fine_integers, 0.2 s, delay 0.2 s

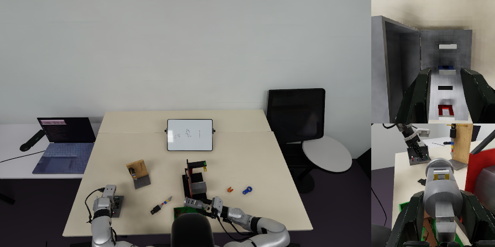R 229 -46 118, 33 94 -7, 94 -33 -3, 36. L 292 377 32, 36 -1 -93, -9 -100 -2, 30. Camera -55 12 1009, 67 -2 -75, -5 -100 -2
22937,-4647,11809,-15200,-10499,-13935,3596,29225,37653,3212,-30801,1456,-5809,2973

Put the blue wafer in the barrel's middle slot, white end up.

22940,-4652,11800,-15201,-10500,-13936,0,29354,37627,3206,-30830,1305,-5906,2671
